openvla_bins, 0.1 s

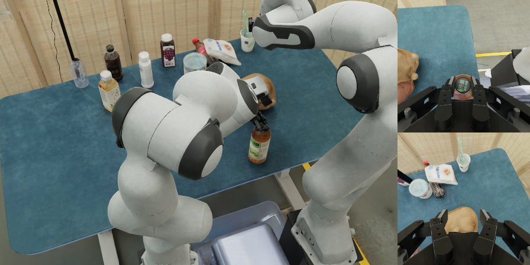R 229 -343 1446, -1 22 98, 100 -2 2, 59. L 209 -31 1368, 53 40 75, 25 77 -59, 28. Camera 1277, 0 -61 -80

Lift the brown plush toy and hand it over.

128 128 128 128 128 128 176 128 129 129 128 128 128 1
